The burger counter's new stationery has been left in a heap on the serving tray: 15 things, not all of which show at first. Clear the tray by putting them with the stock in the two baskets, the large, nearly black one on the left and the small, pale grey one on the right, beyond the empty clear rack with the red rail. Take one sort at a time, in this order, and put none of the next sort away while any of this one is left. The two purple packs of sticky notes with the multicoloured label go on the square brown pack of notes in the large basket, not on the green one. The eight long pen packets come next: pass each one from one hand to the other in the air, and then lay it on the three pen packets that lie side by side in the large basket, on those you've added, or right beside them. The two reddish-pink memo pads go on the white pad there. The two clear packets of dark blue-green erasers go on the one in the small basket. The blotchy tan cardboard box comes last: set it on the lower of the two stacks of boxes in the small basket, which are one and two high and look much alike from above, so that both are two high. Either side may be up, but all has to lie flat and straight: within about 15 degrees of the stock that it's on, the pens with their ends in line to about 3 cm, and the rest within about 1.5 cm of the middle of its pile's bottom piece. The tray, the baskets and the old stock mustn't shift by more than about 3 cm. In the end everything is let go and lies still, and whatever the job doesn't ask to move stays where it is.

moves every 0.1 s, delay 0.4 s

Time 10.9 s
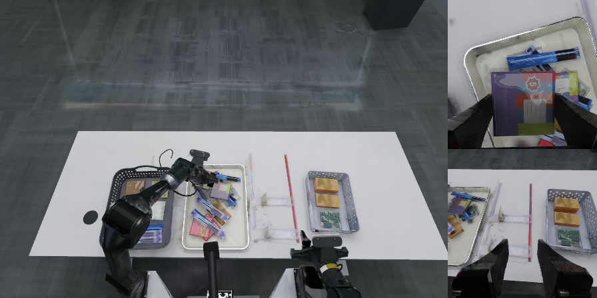C557 R561706302496559581600502503038 L471736365518594528595490472073

L458504496498494501500
L458505496498494501500
L458506495498495502500
L458505494498495502500
L458507494498495501500
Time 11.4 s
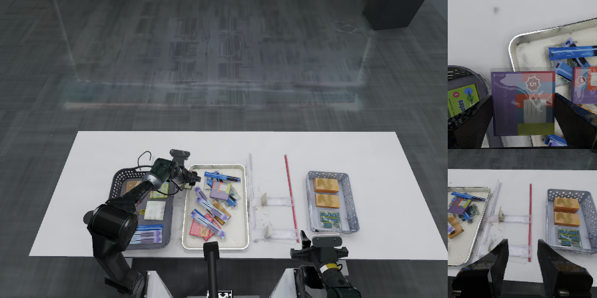C557 R561706302496559581600502503038 L453736365513595528598493480073

L458510494498495501500
L459512495498495501500
L460514496498494501500
L460515497499494501500
L460517496498494501500
